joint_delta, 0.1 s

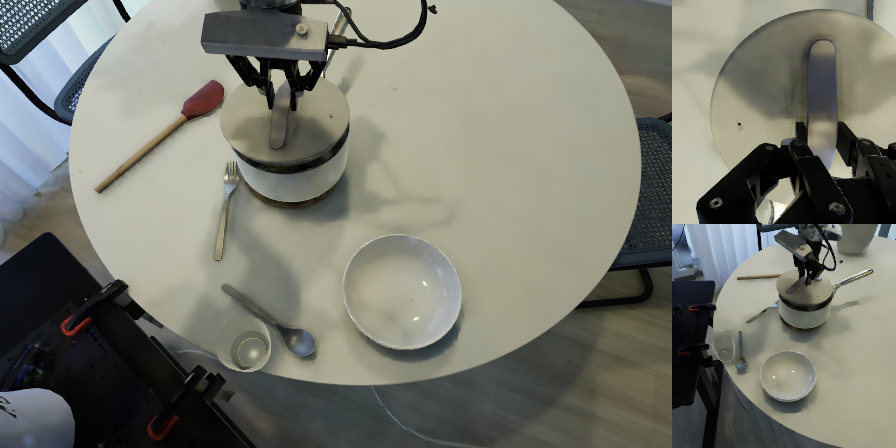R joints -8 15 13 -116 -7 126 -26, 570 37 181, -8 -5 -100, -57 82 0, 26. Camera 273 -321 671, 35 30 -89, 65 -76 0

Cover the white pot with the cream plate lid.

R501517499500495517503474
